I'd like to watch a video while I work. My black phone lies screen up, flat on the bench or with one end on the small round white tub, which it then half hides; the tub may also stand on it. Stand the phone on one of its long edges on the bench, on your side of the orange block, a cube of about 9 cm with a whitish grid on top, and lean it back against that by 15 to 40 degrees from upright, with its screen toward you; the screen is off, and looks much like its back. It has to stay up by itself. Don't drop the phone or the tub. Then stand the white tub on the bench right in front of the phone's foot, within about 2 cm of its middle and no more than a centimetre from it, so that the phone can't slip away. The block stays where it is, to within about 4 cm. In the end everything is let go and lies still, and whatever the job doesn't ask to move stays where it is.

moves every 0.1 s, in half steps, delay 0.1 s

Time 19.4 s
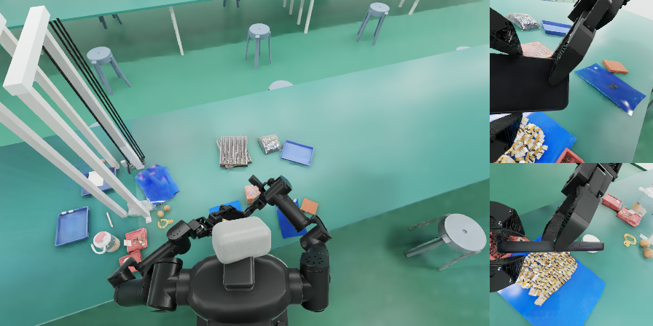C557 R495812361433565465525565572020e572759317 L488815367569556546478576439077e387760274

R498500500500500500487
R498498500500500500487
R498498500500500500487
hold
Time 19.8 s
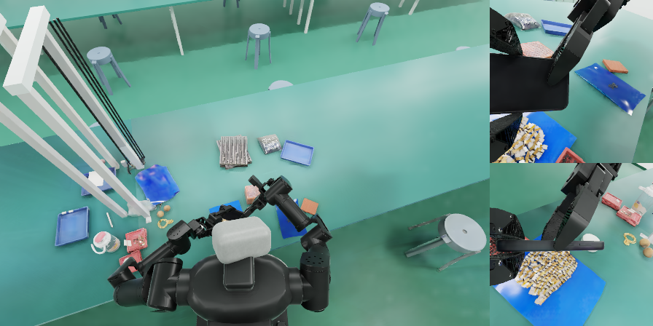C557 R495812361433566465526565572015e573759318 L488816367569557546478576439077e387760274

hold
L500500500500500500516
L500500500500500500516
L500500500500500500514
L500502500500500500508
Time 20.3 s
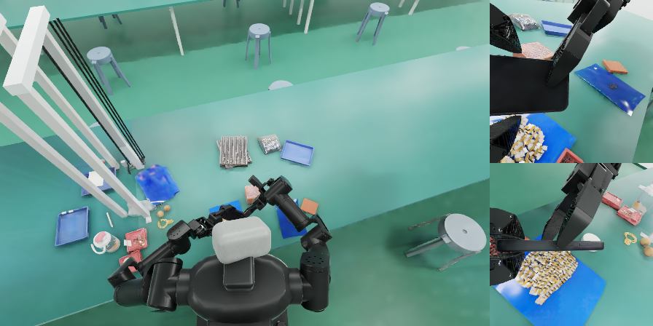C557 R495812361433566465526565572015e573759318 L488815367569556546478576439087e387760274

hold
hold
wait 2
L496496496
L493492492
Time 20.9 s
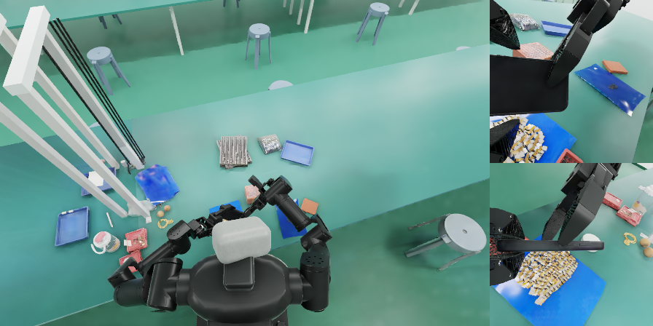C557 R495812361433566465526565572015e573759318 L489815367569556546478577439092e386759274

L491490489
L491492489
L494496492
L496496494
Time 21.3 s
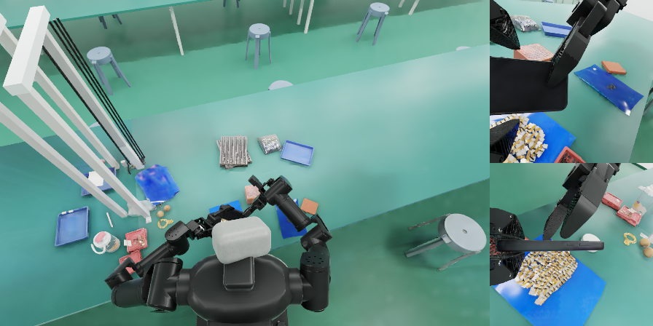C557 R495812361433566465526565572015e573759318 L487813365569556546478577440092e385758273

L494496494
L494494492
L494496492
L494494492
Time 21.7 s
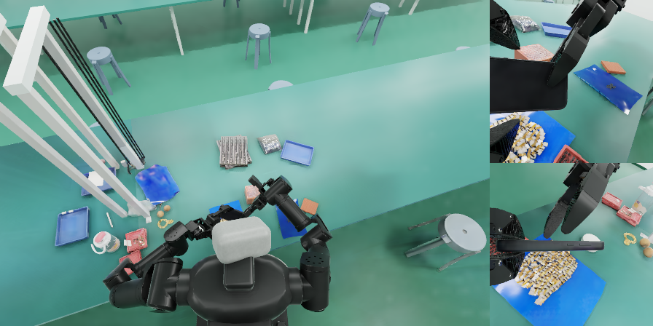C557 R495812361433566465526565572015e573759318 L486812364569556546478577440092e384757272

L494496494
L494496494
L494496494
Re510494503 L494494494
